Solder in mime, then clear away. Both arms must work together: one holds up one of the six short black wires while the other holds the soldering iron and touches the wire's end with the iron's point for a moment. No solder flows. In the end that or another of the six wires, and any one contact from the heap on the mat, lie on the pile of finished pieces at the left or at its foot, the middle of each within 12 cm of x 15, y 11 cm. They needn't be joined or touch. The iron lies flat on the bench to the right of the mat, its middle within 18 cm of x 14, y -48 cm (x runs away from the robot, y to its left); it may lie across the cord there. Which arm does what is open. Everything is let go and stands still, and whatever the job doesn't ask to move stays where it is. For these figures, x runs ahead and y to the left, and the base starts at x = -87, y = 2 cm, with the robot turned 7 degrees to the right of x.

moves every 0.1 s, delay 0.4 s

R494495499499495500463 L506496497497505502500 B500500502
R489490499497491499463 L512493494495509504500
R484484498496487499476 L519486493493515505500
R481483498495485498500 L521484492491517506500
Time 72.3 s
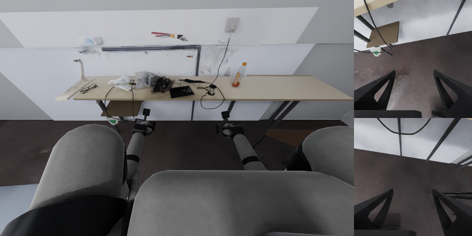C546 R582660382512569572598480502090e572604266 L442656385488565575598522497089e452603267

R481477500495483498500 L519483491490518507500
R481476501495483498500 L519483491491517508500
R483477500495483498500 L519483491491517508500
R481478499495483499500 L519484491490518507500
R481478499495484499500 L518482491491518507500
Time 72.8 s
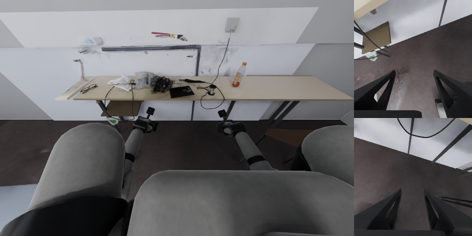C546 R575656380500573568595480522052e579601265 L449651381498573568594526476089e445600267

R482478499496484498500 L517481492491517508500
R481477499496483498500 L518482491491517507500
R481477499495483498500 L518482492491517507500
R483477500495484498500 L516481492491517508500
R482476501496484498500 L518481492491517507500
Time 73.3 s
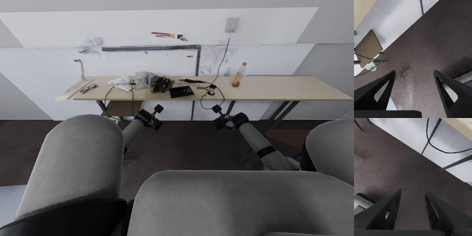C546 R564646379482579558584482551052e589593270 L460644376507584553578528445089e433588273

R483477500496484498500 L516482492491517507500
R483477500496483498500 L514483492491516508500
R485478501496484498500 L516483492491517508500
R485478501496484497500 L517481494491517507500
R483478501496484497500 L519481494491517506500
